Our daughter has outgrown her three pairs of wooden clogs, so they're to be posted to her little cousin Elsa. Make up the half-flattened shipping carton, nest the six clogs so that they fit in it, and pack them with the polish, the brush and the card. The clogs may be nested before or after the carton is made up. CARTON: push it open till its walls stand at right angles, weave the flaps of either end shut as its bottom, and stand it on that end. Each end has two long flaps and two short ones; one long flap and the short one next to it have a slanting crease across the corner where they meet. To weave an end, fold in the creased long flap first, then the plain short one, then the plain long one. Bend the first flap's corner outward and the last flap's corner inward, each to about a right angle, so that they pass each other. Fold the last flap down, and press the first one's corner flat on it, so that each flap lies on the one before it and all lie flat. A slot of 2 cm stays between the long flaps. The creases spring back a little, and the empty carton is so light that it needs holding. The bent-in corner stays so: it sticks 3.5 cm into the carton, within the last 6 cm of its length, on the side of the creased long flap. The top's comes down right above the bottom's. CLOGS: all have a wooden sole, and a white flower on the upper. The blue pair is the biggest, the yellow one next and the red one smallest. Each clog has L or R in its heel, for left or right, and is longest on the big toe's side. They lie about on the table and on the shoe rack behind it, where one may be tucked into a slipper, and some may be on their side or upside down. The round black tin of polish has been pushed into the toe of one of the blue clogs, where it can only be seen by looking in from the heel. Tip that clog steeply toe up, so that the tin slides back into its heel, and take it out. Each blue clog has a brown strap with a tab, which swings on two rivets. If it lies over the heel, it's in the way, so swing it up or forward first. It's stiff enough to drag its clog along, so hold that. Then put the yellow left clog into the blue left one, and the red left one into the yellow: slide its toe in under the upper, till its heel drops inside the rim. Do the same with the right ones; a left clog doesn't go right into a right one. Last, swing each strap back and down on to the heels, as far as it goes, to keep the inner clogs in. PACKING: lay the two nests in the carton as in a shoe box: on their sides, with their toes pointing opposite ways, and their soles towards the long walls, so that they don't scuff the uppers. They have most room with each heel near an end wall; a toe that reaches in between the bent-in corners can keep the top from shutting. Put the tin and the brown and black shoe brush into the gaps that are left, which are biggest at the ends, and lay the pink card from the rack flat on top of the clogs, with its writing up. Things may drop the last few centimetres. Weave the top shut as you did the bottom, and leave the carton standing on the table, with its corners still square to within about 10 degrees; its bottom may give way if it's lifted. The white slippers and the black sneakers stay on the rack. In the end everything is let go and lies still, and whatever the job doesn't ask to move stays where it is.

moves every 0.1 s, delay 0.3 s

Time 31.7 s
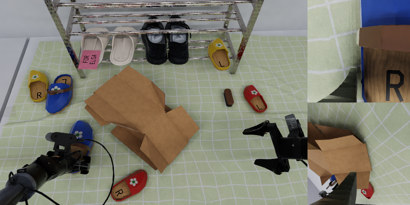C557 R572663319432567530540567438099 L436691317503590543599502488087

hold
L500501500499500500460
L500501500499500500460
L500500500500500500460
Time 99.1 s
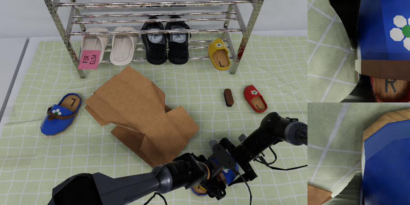C557 R555689307447579469550499413087 L548685302543588518549494413064

R500503501 L493487499
R501503501 L485475496
R501503501 L479463493502500497500
R501503501 L475454491504501496500
R500503501 L475458491506502493472
R500503501 L477465492509503490472
R501503501 L482482494507503494484
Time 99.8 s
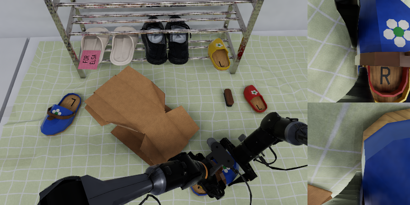C557 R555689307447579469550499413087 L546677302547586520550493414067

R501503501 L487494495504503499500
R500503501 L490502496501502503500
R500503501 L489504495500502504500
R501503501 L489504495500502504500
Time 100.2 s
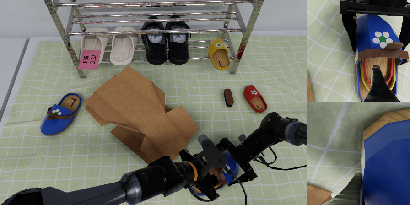C557 R555689307447579469550499413087 L542665300557577527550493413040

R501503501 L489504496500503504500
R501503501 L491504496500502504500
R500503501 L493504498500501503500
R501503501 L495503499
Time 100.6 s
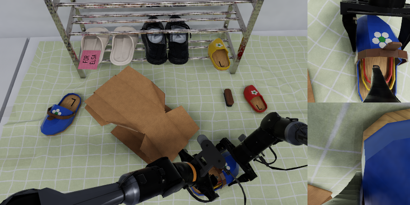C557 R555689307447579469550499413087 L542665300558577527549494413040

R501503501 L498502500
R500503501
R500503501
R501503501
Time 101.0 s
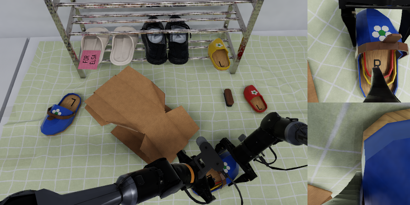C557 R555689307447579469550499413087 L540666299556579526547496412040

R501503501 L510500505500499502500
R500503501 L517500508501499503500
R500503501 L522500510501499504500
R501503501 L521503508501500504500
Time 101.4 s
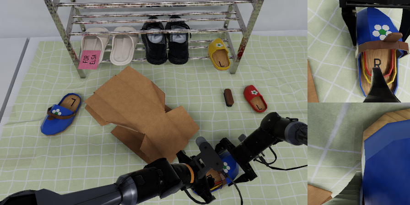C557 R555689307447579469550499413087 L540666299556579526548495412040

R501503501 L515504505500500503500
R501503501 L512507503
R500503501 L511508502
R501503501 L511509502500500502500
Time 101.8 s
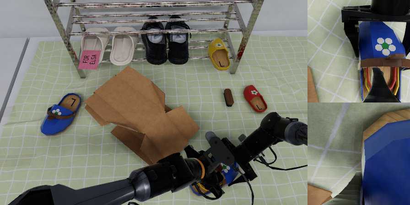C557 R555689307447579469550499413087 L545665303553580528549498413040

R501503501 L511509502
R501503501 L510509502
R501503501 L510508502
R500503501 L509507501
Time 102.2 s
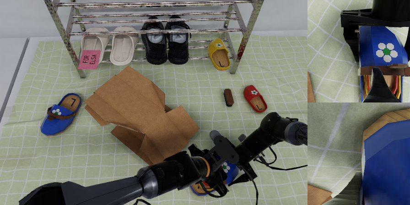C557 R555689307447579469550499413087 L548666304551581528550499413040

R501503501 L507505500
R501503501 L505504499
R501503501 L504503499
R501503501 L504503499
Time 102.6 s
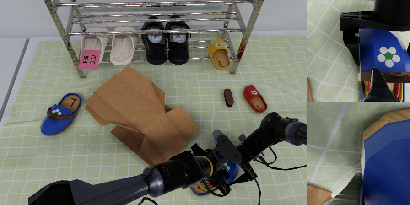C557 R555689307447579469550499413087 L550668305551581529550499413040

R501503501 L504503499500501501495
R500503501 L503503499500501501495
R501503501 L502502499500501500492
R501503501 L501501499500500500492
R501503501 L500500500501500500492
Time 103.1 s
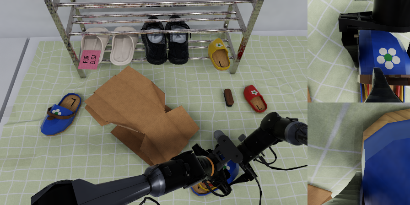C557 R555689307447579469550499413087 L550669305551582528550499413037

R501503501 L500500500501500500492
R501503501 L500500500500500500492
R501503501 L500500500500500500492
R501503501 L500500500500500500492
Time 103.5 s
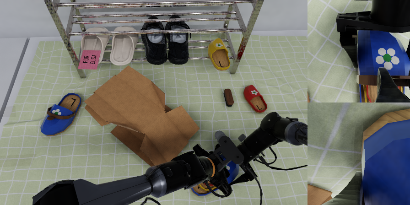C557 R555689307447579469550499413087 L551669305550582528549500413025

R501503501 L500500501500500500492
R500503501 L500500501500500500495
R501503501 L500500501500500500495
R501503501 L500500501500500500506
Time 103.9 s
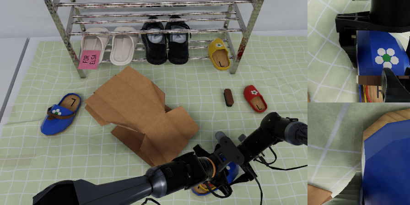C557 R555689307447579469550499413087 L551669305550582528549500413018

R501503501
R501503501
R501503501
R501503501
R501503501
R501503501
R501503501
R501503501 L493506497498499503500
R501503501 L487512495497499507500
R501503501 L481517493496499510500
R501503501 L475522491494499513500
R501503501 L468522487494499514500
R501503501 L461521483494499514500
R501503501 L456525480493499515500
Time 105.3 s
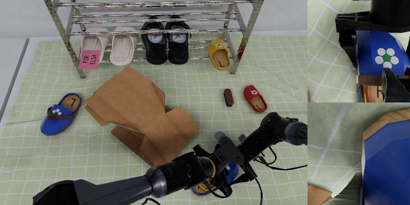C557 R555689306447579469550499413087 L551669305550582528549500413018

R502503501 L453529479493499517500
R502503501 L451533478493499518500
R502503501 L448537477492499519500
R502503501 L446542476492500519500
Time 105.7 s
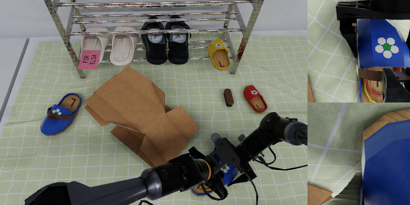C557 R554689306447579469549499413087 L546669302547584527549500413018

R502503501 L445546476492500519500
R503503501 L449550477493500518500
R503503501 L454551479494500516500
R503503501 L467551485496501512500
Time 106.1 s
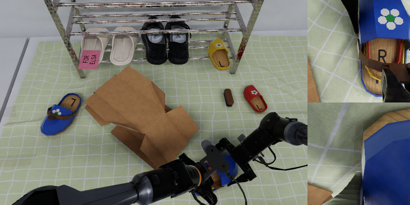C557 R554689306446578469549499413087 L538674298541588524550500413018

R502502501 L475551489496500510500
R502502501 L478546490496500510500
R502502501 L481534492496499509500
R503503501 L482526493497499508500
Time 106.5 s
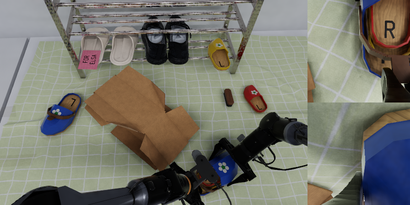C557 R554689306446578469550499413087 L532684294537590521549500413018

R503503501 L494512497499500502500
R502503501 L506498502501500495500
R502503501 L505500502501500496500
R503503501 L505501501501500497500
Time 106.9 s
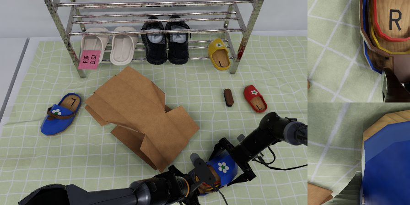C557 R554689306446578469550499413087 L531687294536591521549501413018

R503503501 L505501500501500497500
R503503501 L504501500501500497500
R503503501 L504501501501500497500
R502503501 L504501501501500497500
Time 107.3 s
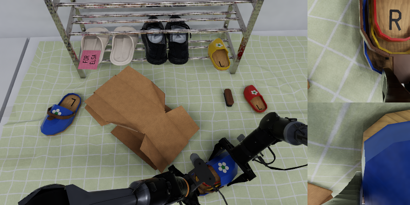C557 R554689306446578469550499413087 L531687294536591521549500413018

R502503501 L504501501501500497500
R503503501 L504501501
R503503501 L504501501501500497518
R503503501 L504502501501500497518
R502503501 L503502501501500498511
R502503501 L498502500
R503503501 L496502499
R503503501 L496502499
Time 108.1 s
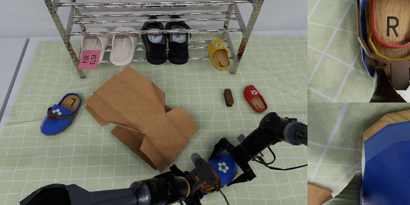C557 R554689306446578469550499413087 L533687294540589522549500413034

R503503501 L491489496
R502503501 L486476493
R502503501 L484463492
R502503501 L487454493
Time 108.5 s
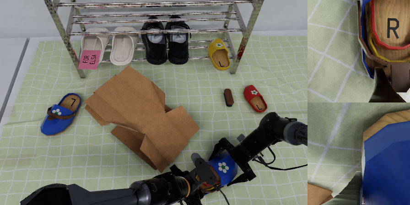C557 R554689306446578469550499413087 L533687295540589522549500413035

R503503501 L492459494
R506487501500502498490 L494454493
R509472501500504498490 L493447492
R523472503500510498490 L496458493
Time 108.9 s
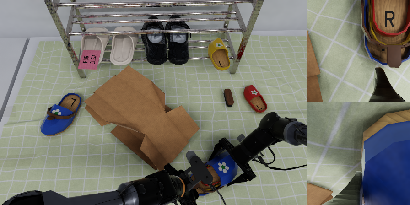C557 R554689306446578469550499413087 L528678293537590522550501413035

R534474505501515500490 L499473495
R529480503500512502490 L501488495
R530486500500513502490 L502492496
R533488498499515503490 L503491496
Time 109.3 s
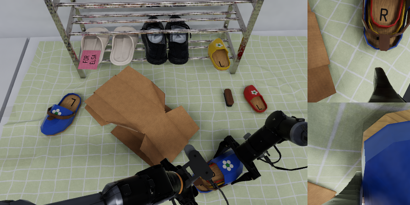C557 R559686308447581473542498409087 L525666292537590523550501414035

R527488497500512503490 L503491496
R529489498500512502490 L503492497
R533489499501514502490 L503494499
R527489499501511502490 L501497500
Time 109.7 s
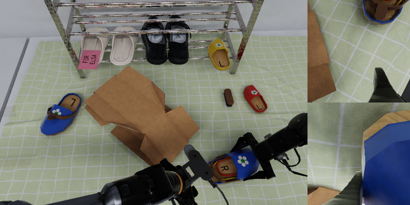C557 R570685311444581484524497403087 L525665291537590522550501413035

R529489499501512502490
R532489500502513503490
R527489499502511503490
R529489500502512502490
